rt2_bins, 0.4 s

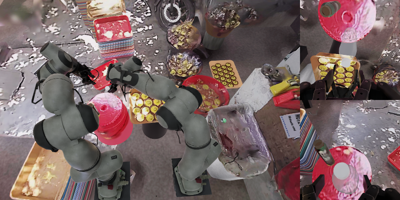R 551 246 701, 7 62 -78, 99 -13 -1, 74. L 547 336 800, 7 -42 -91, 98 18 0, 53. Camera -170 4 1715, 51 -3 -86, -7 -100 0

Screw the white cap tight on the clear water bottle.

0 132 114 113 209 118 160 0 127 112 124 153 129 128 100
